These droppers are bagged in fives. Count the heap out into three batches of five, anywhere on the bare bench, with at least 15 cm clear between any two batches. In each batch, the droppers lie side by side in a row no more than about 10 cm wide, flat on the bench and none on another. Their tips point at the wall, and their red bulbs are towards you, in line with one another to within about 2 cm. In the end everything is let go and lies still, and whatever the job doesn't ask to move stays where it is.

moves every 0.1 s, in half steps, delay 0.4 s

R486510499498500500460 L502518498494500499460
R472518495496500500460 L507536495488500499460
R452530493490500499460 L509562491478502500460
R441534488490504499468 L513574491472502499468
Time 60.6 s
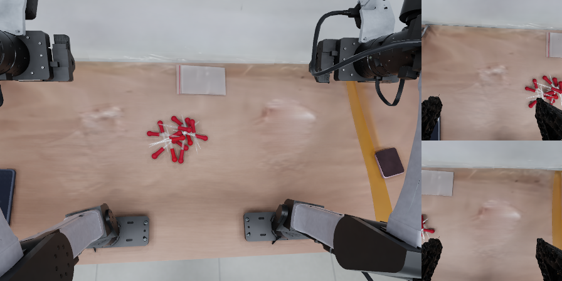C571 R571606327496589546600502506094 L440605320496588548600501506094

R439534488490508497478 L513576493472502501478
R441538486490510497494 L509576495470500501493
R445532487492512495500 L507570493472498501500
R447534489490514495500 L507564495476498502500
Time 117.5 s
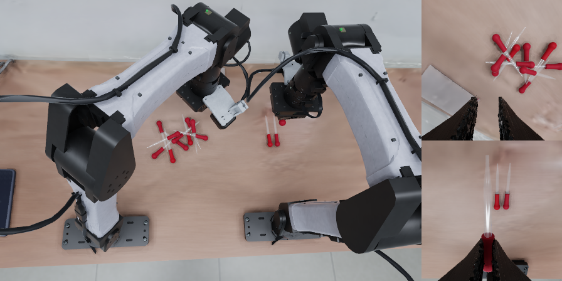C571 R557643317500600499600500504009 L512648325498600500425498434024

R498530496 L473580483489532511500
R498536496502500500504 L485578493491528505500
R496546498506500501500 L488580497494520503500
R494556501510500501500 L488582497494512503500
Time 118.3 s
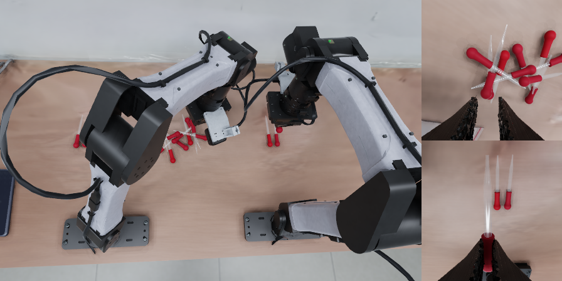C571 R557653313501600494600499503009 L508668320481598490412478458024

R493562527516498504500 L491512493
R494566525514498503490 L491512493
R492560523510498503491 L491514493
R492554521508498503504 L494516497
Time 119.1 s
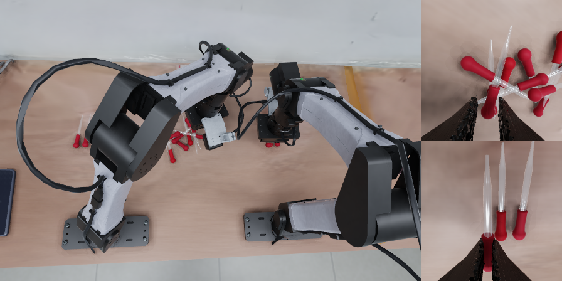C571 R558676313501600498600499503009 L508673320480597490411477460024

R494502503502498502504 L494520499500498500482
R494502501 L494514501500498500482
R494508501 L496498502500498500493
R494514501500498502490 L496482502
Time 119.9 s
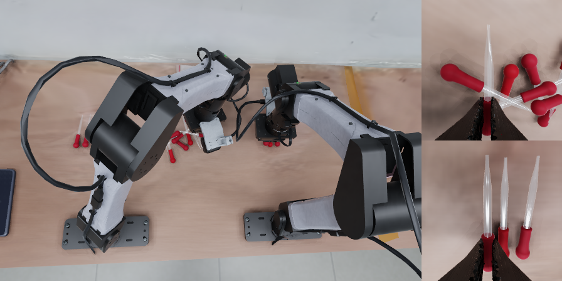C571 R557678315501600502600499503009 L507677319480597490411478460009

R496492504500500502505 L485418428531464495500
R496478504 L486438412535460493500
R491458505500498502500 L490466413537454489500
R489438507 L495480423542450486500
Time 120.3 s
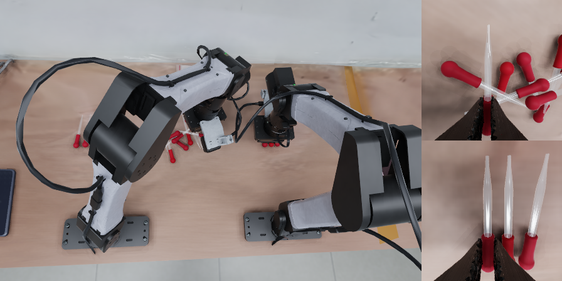C571 R557681315501600501600499503020 L506672318480598492412479457009

R471422507501484508500 L503476432544448480500
R457416504503472512500 L508468436546448476500
R436430494503462514500 L510456443545446472500
R421446486500456518500 L505448444545446472500
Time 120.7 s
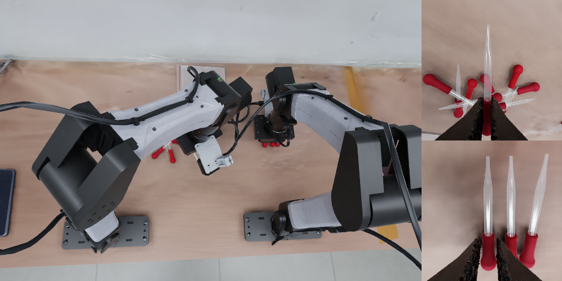C571 R557679316501600500600499504018 L502666301481598502420486442009

R411460481500454518500 L503444446541444470500
R411460485502456520500 L495442443539444472500
R411452489506456521500 L485442442535444473500
R412442494508456523500 L477444442535446475500
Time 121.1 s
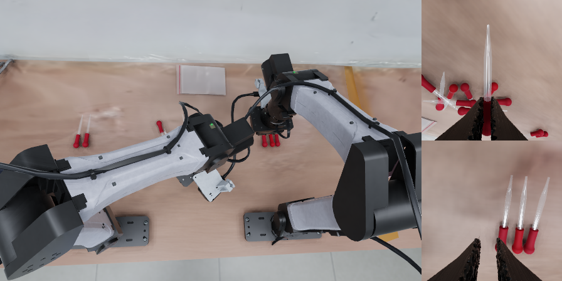C571 R549671317497600502598502518018 L502662289487597518431505427009

R416434494508454523500 L471444443533446473500
R418428494510454523500 L469444445533446473500
R429432491508460521500 L470448457529448475500
R441440488506466519500 L475454469524454476500
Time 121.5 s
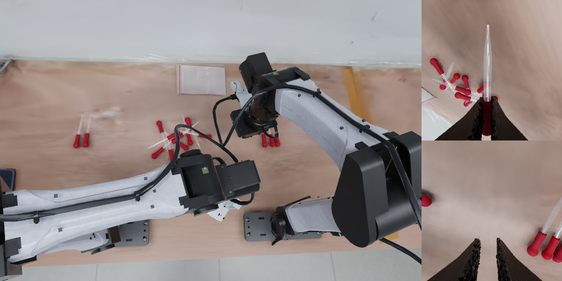C571 R536668315490600501592508538018 L504654278495594533448526419009

R455446490507472515500 L484454482520460476500
R463450490505476515500 L489456487518468476500
R467454493505480513500 L493460491516474479500
R470456495505482513500 L494464495512480481500
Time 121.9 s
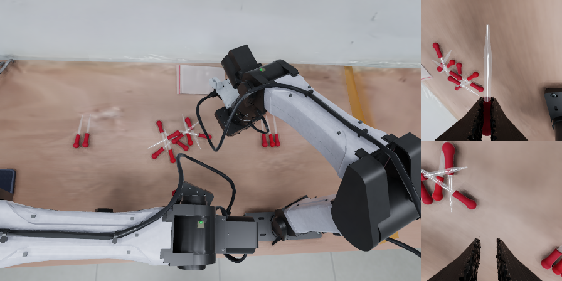C571 R526662315483598502582513555018 L501650268496590543464539415009

R472460495505484513500 L496466496512482483500
R473460493505484513500 L498466496509484485500
R473460493505484511500 L499468494509486485500
R472458495505484511500 L498470496509488487500
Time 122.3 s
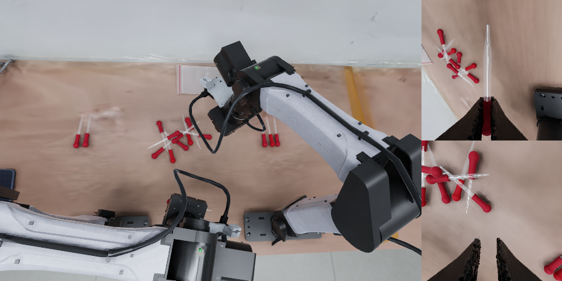C571 R522659315480598502577514562018 L500647265496587548475546415009

R478462496515444509500 L498474498509452467500
R484468496525402506500 L500476502510414443500
R488472495524412506500 L502478504509382425500
R488472495516438506500 L502480504510368415500
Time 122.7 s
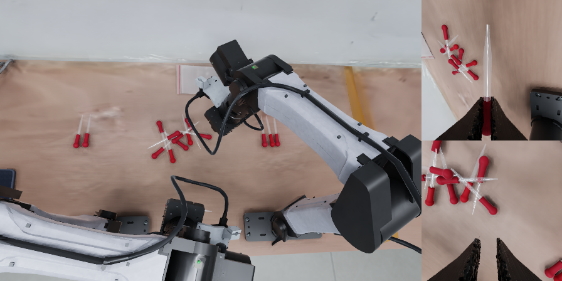C571 R519657314478598502574515566018 L499645264498586550481549415009

R488472495509464507500 L502480504509360410500
R488472497505478509500 L502480504509358408500
R488472497503486508500 L502480504509356406500
R488472497503490508500 L502480504509354406500
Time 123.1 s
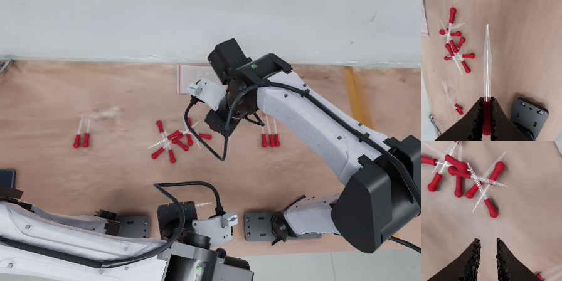C571 R519657314478597503548508587018 L499645263497586551531550419009

R490474497503494508500 L502480504509392429500
R492480495501496506500 L502480504507432452500
R496486496 L502480504507464473500
R498492500 L502480504506480482500
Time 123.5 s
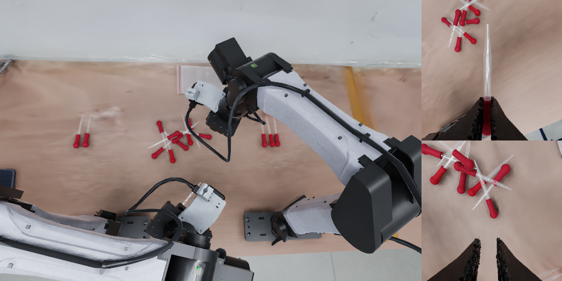C571 R518656314477597502541508591018 L499645263496586552589526463009

L502480504505488488500
L502480504505494490500
L500482504505496494500
L497486506
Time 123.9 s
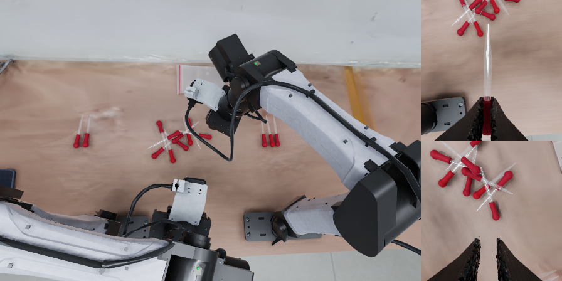C571 R517653314474597502539508592018 L499645263496586551599511489009

L496490504
L496494504
L498498502
hold
